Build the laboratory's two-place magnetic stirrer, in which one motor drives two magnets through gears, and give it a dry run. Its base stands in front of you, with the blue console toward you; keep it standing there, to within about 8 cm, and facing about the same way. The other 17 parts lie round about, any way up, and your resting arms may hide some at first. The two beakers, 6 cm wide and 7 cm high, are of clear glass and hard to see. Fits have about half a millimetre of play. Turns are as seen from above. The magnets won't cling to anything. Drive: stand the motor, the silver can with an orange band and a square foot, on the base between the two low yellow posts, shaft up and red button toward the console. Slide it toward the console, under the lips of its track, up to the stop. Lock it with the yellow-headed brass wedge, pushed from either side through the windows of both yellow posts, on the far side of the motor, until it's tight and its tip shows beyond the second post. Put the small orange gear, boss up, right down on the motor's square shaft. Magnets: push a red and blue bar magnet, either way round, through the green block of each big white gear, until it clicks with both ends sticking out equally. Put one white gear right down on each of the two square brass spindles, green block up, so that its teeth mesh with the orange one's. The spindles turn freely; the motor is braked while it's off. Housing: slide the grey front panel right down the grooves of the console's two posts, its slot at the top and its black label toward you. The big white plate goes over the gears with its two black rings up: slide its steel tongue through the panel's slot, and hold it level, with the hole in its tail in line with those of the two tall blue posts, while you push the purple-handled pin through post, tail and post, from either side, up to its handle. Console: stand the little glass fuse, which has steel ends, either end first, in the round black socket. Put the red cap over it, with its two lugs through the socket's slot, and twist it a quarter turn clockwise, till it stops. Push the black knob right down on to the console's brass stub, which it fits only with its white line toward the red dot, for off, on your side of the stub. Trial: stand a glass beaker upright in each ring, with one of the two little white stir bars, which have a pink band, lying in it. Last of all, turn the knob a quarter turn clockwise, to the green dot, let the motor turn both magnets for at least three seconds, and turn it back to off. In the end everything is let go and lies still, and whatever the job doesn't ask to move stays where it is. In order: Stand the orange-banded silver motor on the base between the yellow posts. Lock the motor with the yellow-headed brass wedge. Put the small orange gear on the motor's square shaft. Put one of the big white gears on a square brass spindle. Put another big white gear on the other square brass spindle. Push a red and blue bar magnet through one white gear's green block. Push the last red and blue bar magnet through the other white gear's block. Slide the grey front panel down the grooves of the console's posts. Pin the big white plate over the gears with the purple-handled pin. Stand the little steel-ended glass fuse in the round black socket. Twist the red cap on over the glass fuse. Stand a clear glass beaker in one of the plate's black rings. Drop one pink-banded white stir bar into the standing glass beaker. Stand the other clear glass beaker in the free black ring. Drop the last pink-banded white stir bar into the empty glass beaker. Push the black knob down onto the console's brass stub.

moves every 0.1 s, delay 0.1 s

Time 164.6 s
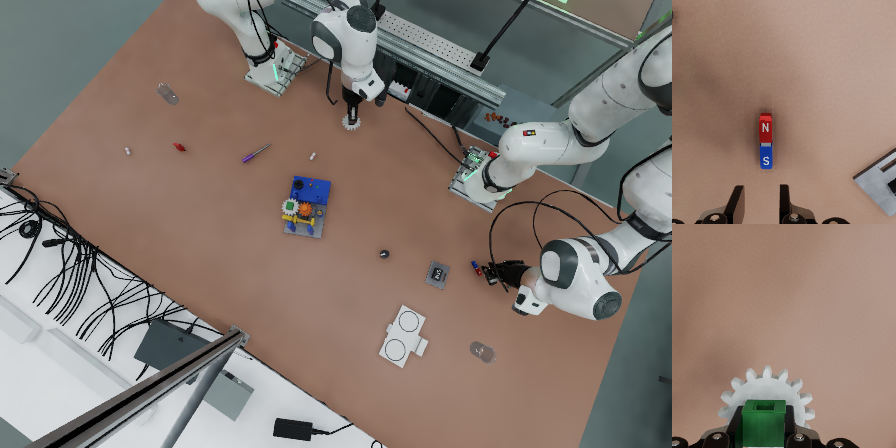C579 R515706387500600496499496400029e437577455 L635724256489597523409500458027e646575323

R480508411505503498490
R481510409505503497490
R480511408505504497490
R478511407505504498490
R477511406504503498490
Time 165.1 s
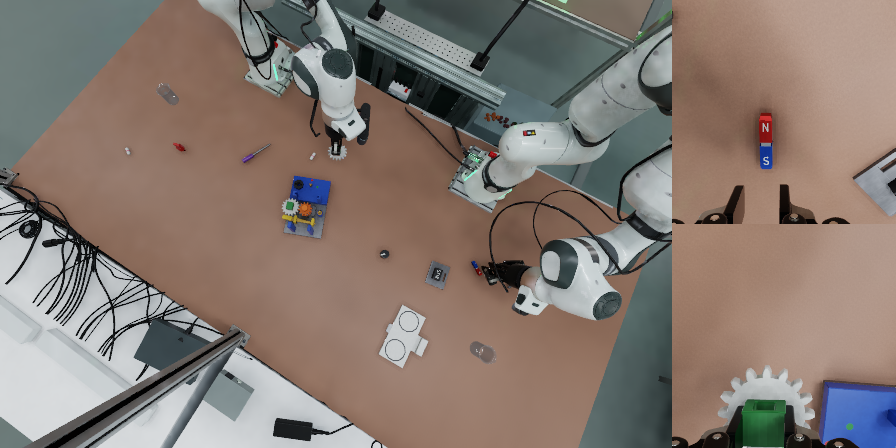C579 R502705356500600496490496401029e434582439 L635724256489597523409500458027e646575323

R477512405504503498490
R476513405503503498490
R476516408503503498490
R477519411503503498490
R483527429503502498490
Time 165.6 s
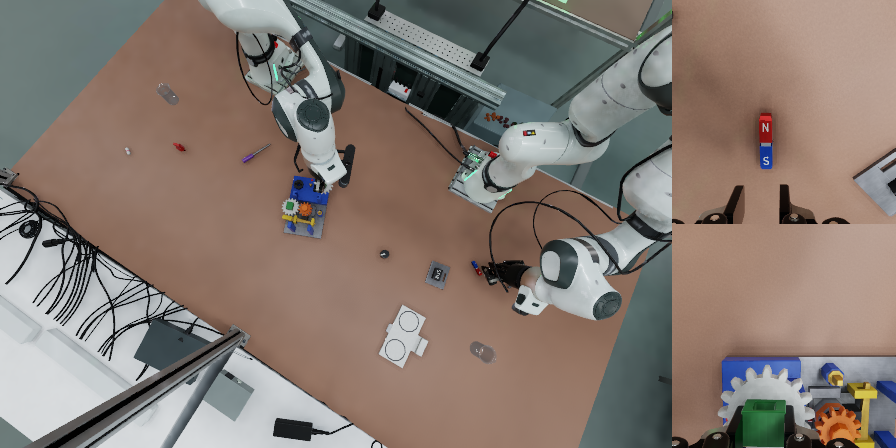C579 R490704324501600496482496402029e432592422 L635724256489597523409500458027e646575323

R490535446503500498490
R497541467503498499490
R500542480503497499490
R501535488503497500490
R501528489502497500490
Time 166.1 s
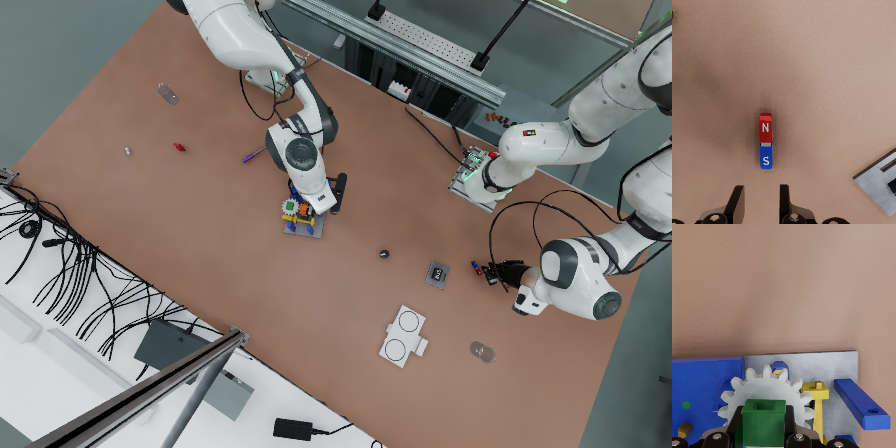C579 R486712311502600498478499402029e431602411 L635724256489597523409500458027e646575323

R502523489501497500490
R502521489
R502521490
R502521490
R502520489
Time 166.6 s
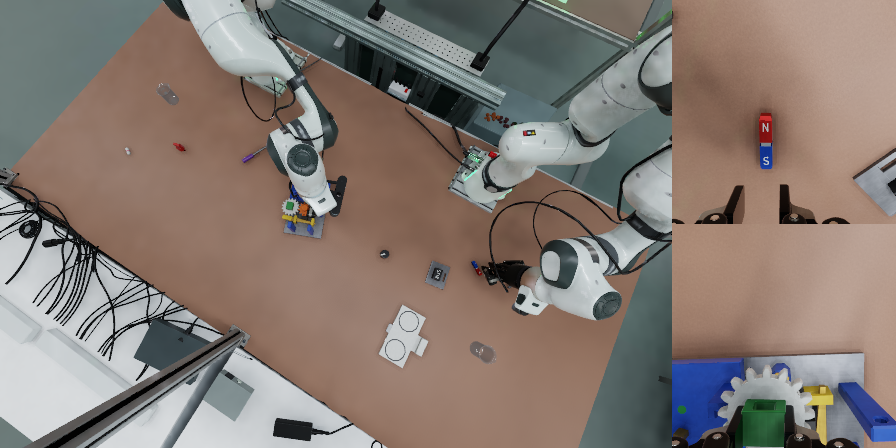C579 R486715311502600499479500402029e432604409 L635724256489597523409500458027e646575323

R502519489
R502518489
R502517489
R502517489
R502516490
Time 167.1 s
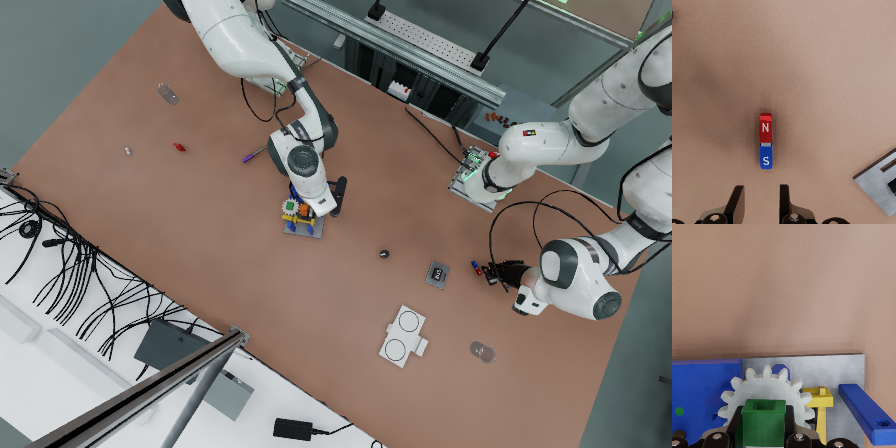C579 R486716310502600499479500402029e432605409 L635724256489597523409500458027e646575323

R501513493
R501507496
R500501498
R499496500
R499495502
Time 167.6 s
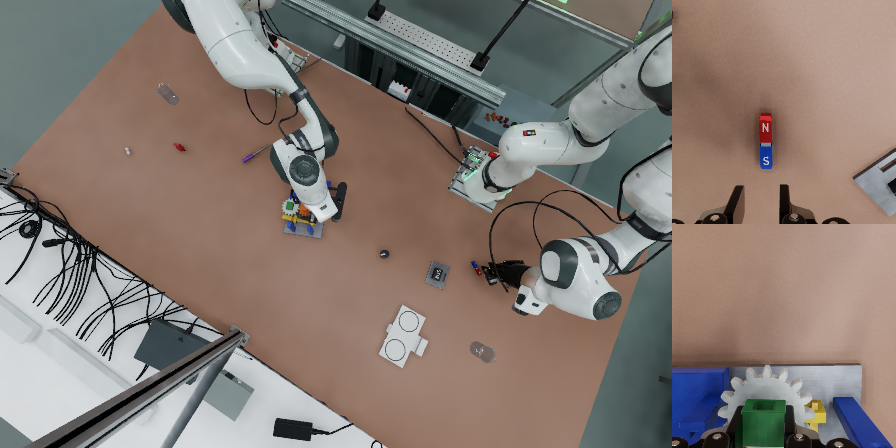C579 R486721307502600500481500402029e433608406 L635724256489597523409500458027e646575323

R498496503
R498497504
R498497504
R498497504
R498497504
R498497504
R498498504
R498499505
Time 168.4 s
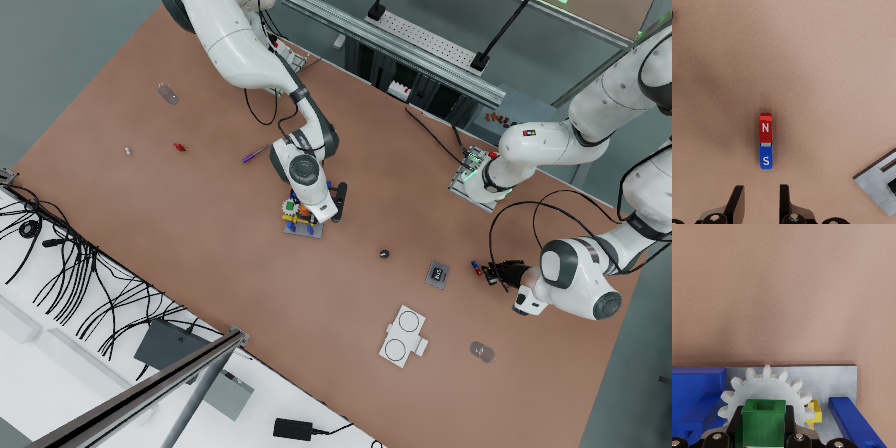C579 R487720307502600499481499402029e433608406 L635724256489597523409500458027e646575323

R498500505
R499500504
R499500503
hold
hold
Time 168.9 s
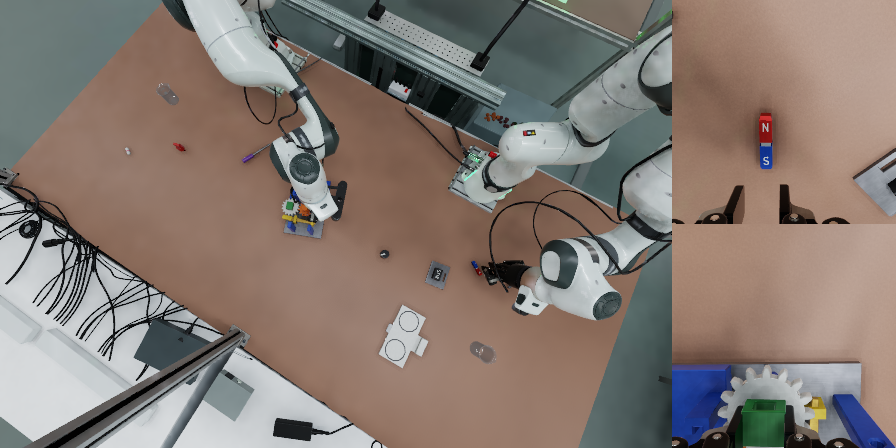C579 R486720308502600499481500402029e433608407 L635724256489597523409500458027e646575323

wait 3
R500501499
R499502499
R500503499499500499490
R500504500
R501504499
R501504498
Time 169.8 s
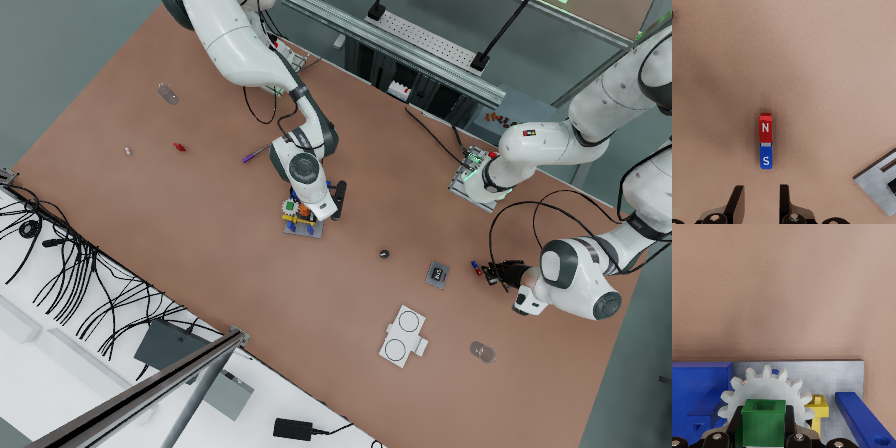C579 R486720308502600500481500402029e433607407 L635724256489597523409500458027e646575323

R502504497
R502504497
R502504497
R502503496
R502502496
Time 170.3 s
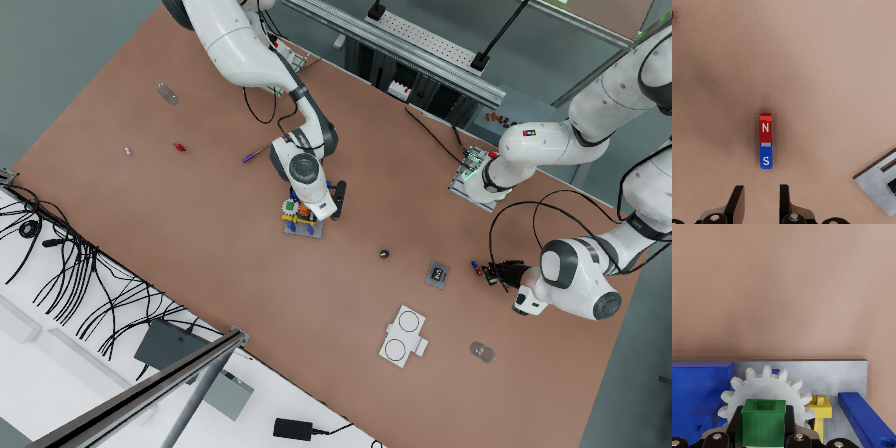C579 R485721309502600500481500402029e432607407 L635724256489597523409500458027e646575323

R502502496
R502502496
R502503497
R501502498
R501502499
hold
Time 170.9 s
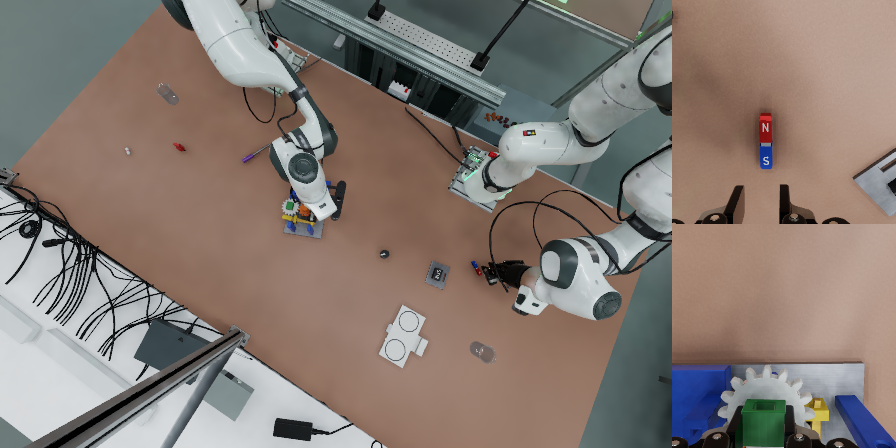C579 R486722308503600499481499402029e432607407 L635724256489597523409500458027e646575323

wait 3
R500502499
R500503499
R500504499
R500505499
R501507498
R501508498
R501509498
R500510498
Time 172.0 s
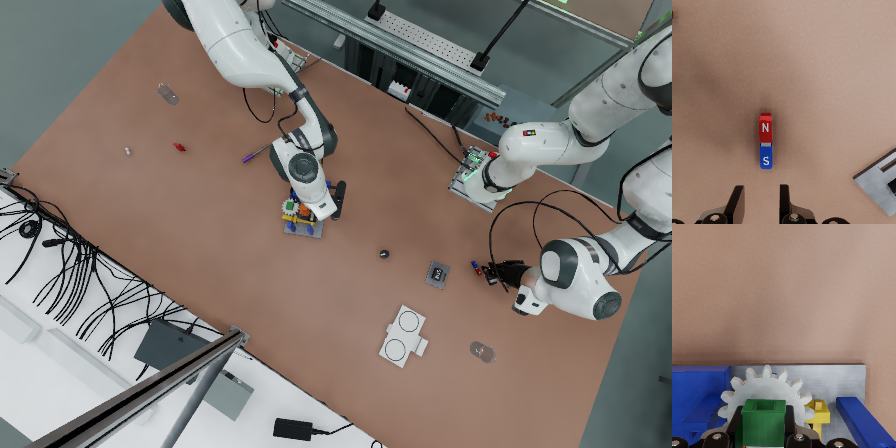C579 R486722308503600498482499402029e432608407 L635724256489597523409500458027e646575323

R500510498
R500510498
R500509498
R500509498
R500508499
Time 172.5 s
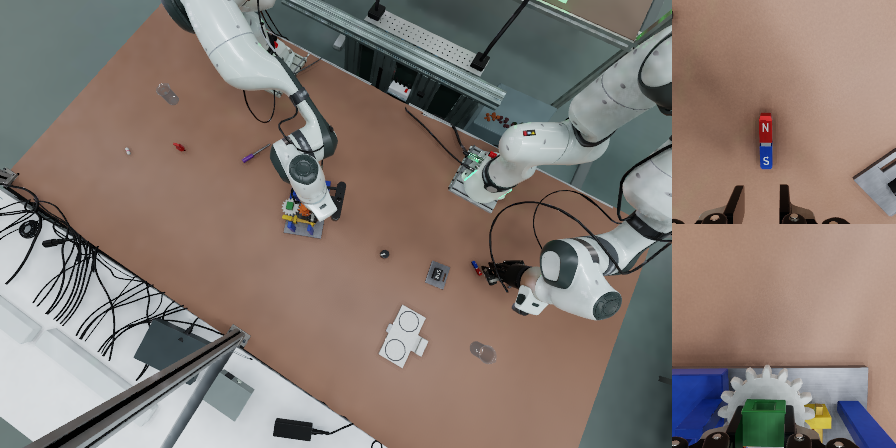C579 R486724308503600498482499402029e432608406 L635724256489597523409500458027e646575323

R500508499
R500508499
R500507499
R500506499
R500506499
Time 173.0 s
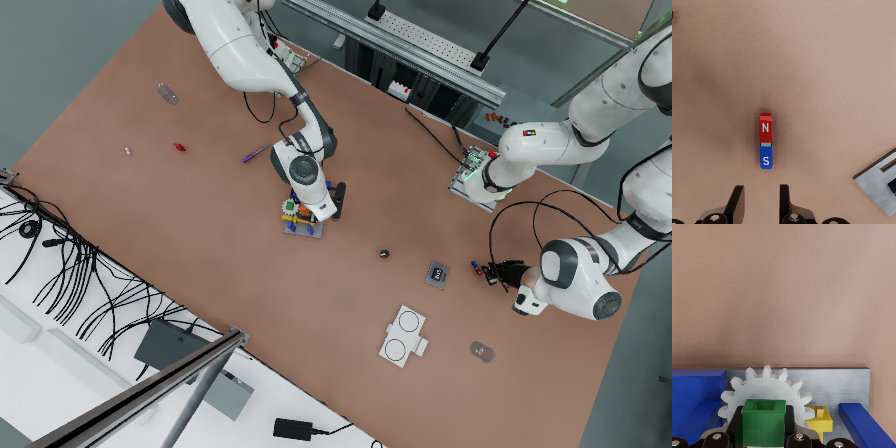C579 R486725308503600498482499402029e432609406 L635724256489597523409500458027e646575323

R500505499
R500505499
R500505499
R500505499
R500505499
R500502499
R500499499
R500499499500500500516
R500499499500500500516
R500499499500500500516
R500499499500500500512
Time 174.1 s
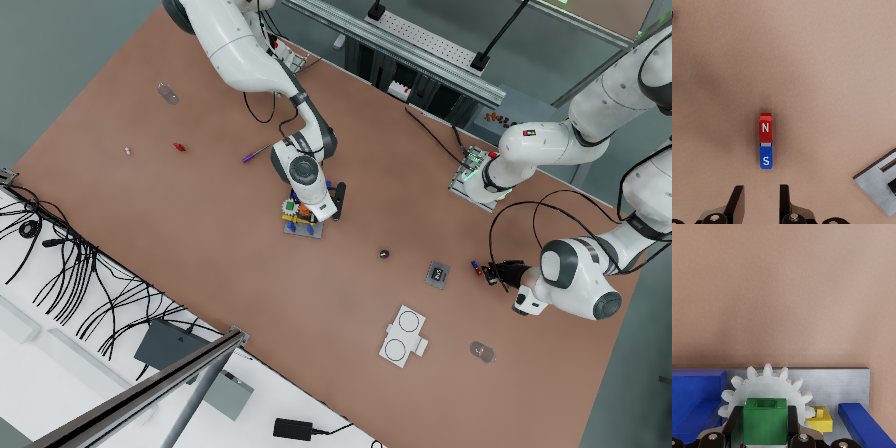C579 R486726308503600498482499402038e432609406 L635724256489597523409500458027e646575323

R501498499
R501497499
R501497499
R501497499
R501497499
R501497499
R501498500
hold
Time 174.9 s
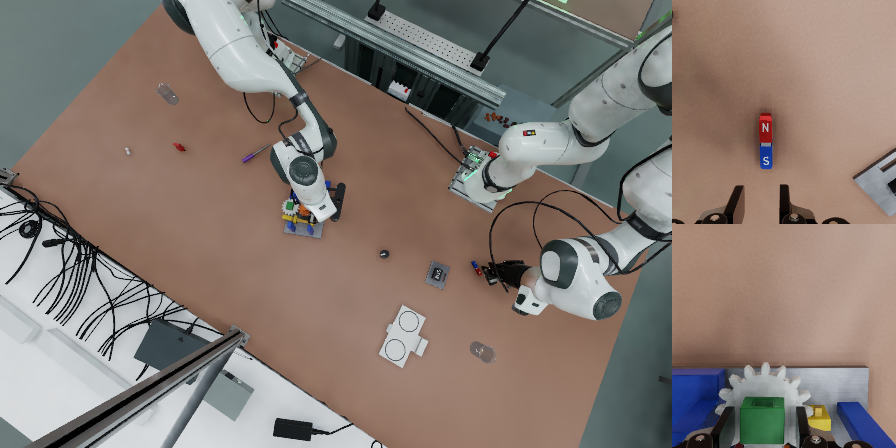C579 R486726308503600498482499402044e432609405 L635724256489597523409500458027e646575323

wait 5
L499513504
L498523507
L497529509
L496532508
L495532506
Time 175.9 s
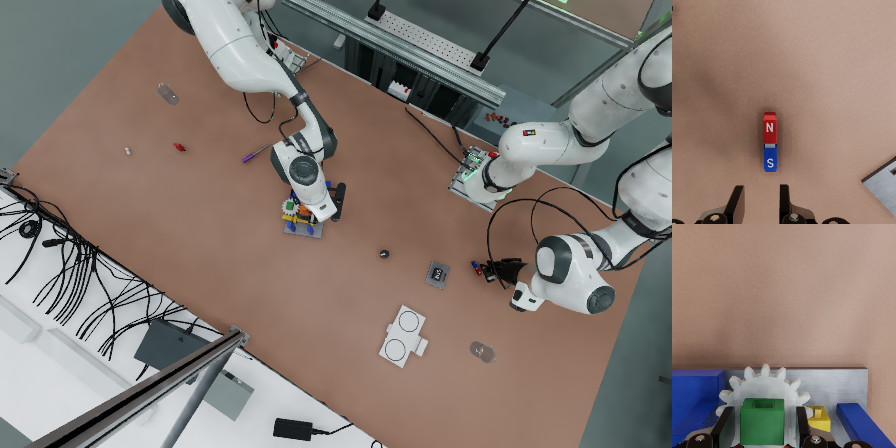C579 R486726308503600498482499402044e432609405 L636728259490597522409500459027e646575322

L494530503
L494525501
L494522500
L494520500
L494516499
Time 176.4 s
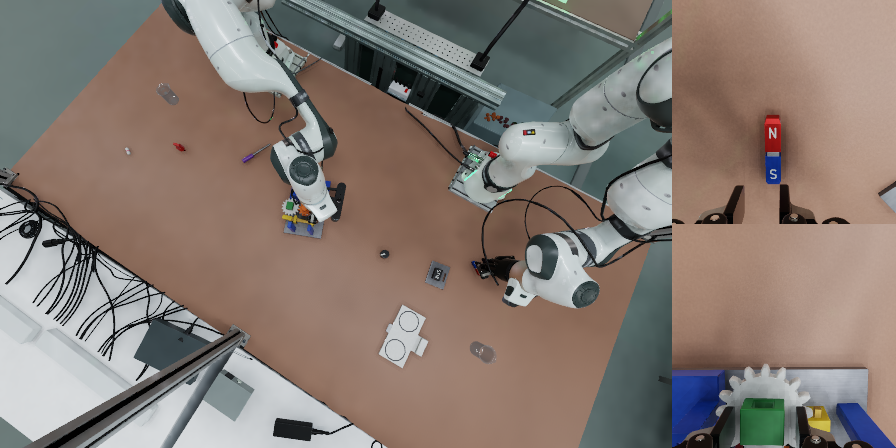C579 R486726308503600498482499402044e432609405 L636735261491597522409501459027e645576317

L494516499
L494515500
L494515500
L494515500
L494514500
